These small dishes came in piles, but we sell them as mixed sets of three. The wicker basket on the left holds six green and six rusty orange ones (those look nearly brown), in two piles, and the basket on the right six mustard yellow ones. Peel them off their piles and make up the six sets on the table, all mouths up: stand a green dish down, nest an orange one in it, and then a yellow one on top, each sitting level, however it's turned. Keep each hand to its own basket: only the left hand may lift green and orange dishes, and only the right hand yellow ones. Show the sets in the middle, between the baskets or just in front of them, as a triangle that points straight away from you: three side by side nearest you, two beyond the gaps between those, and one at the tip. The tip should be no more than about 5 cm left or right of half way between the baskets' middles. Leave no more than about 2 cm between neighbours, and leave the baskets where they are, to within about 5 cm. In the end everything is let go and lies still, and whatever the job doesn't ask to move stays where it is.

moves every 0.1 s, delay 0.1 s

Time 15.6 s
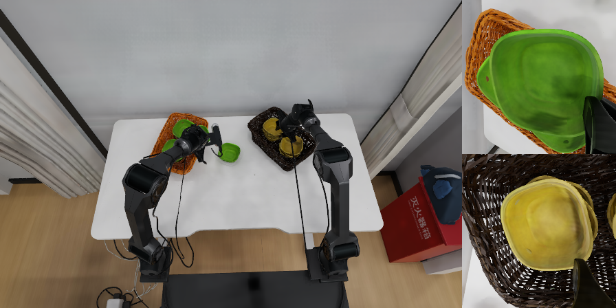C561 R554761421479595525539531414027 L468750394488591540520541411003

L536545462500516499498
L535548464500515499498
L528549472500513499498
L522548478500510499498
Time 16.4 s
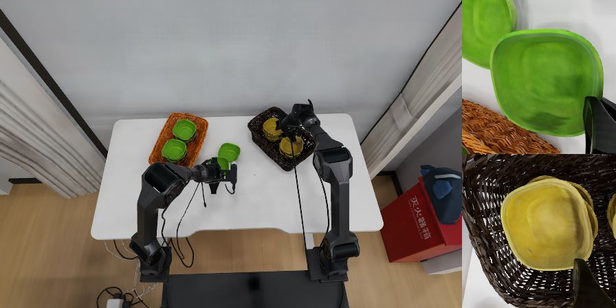C561 R554761421479595525539531414027 L484777376499592539498539408002

L501503500
L501502500
L501502500
L501502500
hold
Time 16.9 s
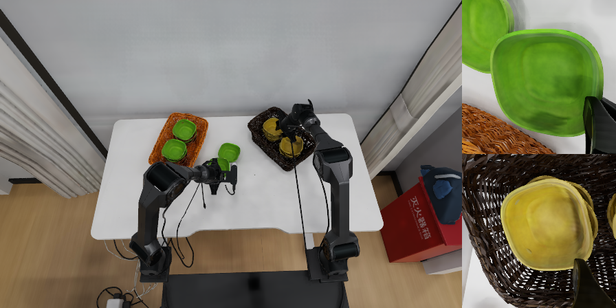C561 R554761421479595525539531414027 L484778376499592539498539408002

hold
hold
hold
L497508501497499501498
L494515503494499501498
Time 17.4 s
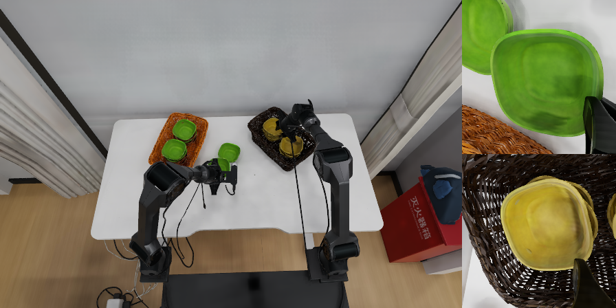C561 R554761421479595525539531414027 L484779376499592539497539408002

L495513504495499501498
L497507505
L498502505
L500500504
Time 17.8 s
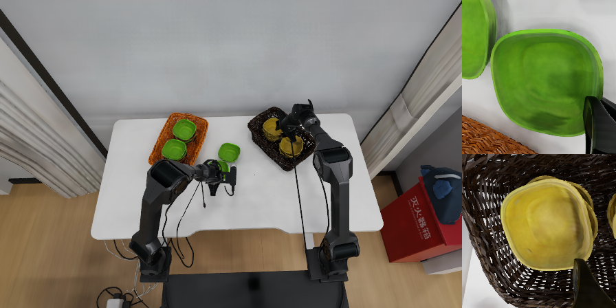C561 R554761421479595525539531414027 L483783376498594534496534406002

L500498504501499499514
L500497504501499499514
L496482502501499499510
L493468501
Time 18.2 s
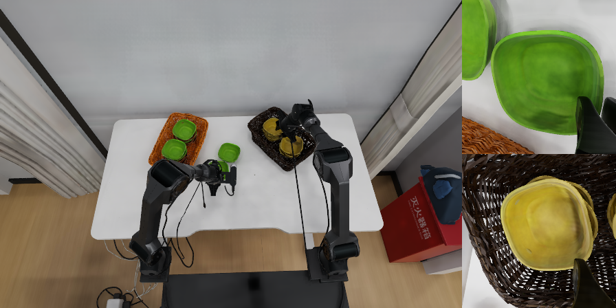C561 R554761421479595525539531414027 L483783376498594534497534406015

L475453503502500500500
L457447505
L439453510502500501500
L431461514502501501500
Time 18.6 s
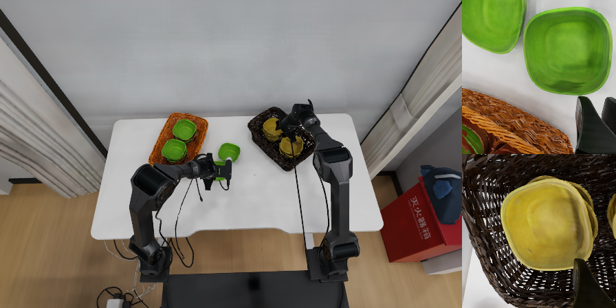C561 R554761421479595525539531414027 L477769378500593537496537407015

L427471516502502501507
L427476519503502501507
L433484520503502500507
L439489520503502499500
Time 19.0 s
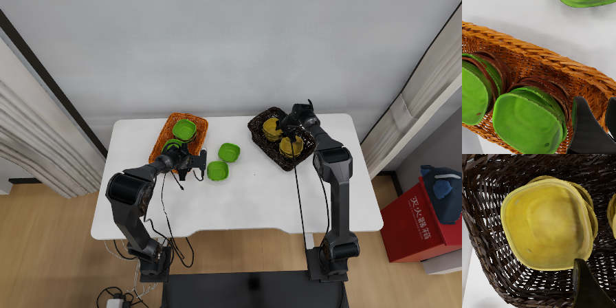C561 R554761421479595525539531414027 L453759383499592539495539408022

L457498516503502499500
L472502515503502499500
L487503511
L494501507
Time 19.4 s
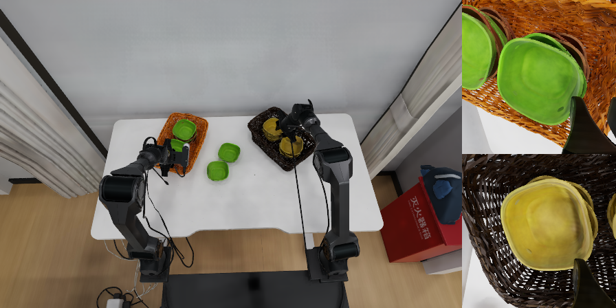C561 R554761421479595525539531414027 L439760387501592540493540409024

L497498505
L498497504
L498497504
L498498504
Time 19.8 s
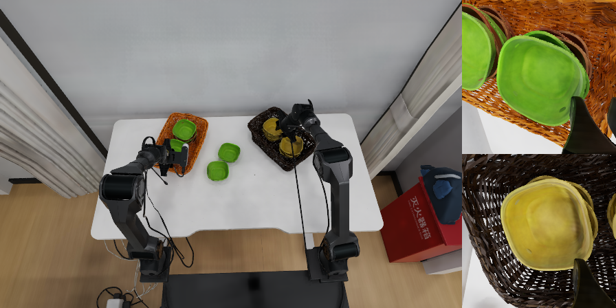C561 R554761421479595525539531414027 L438760388501592540492540409024

L498498503
L499499502
hold
hold
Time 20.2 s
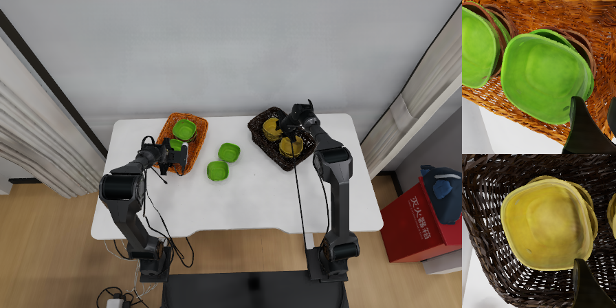C561 R554761421479595525539531414027 L438759389501591541493541409024

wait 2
L502510504499500498500
L505520507498501496500
L505520508498502497500
L504514506
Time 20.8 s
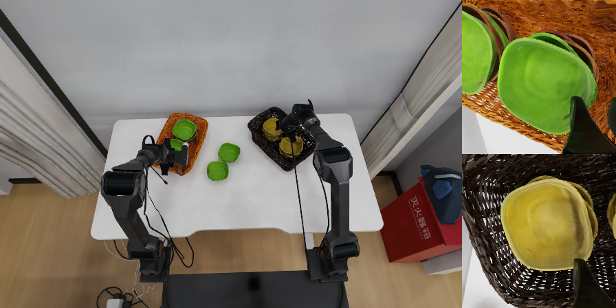C561 R554761421479595525539531414027 L439763390504592540494540408024

L502506504
L501502502
L501500501501500500495
L501500500501500500495
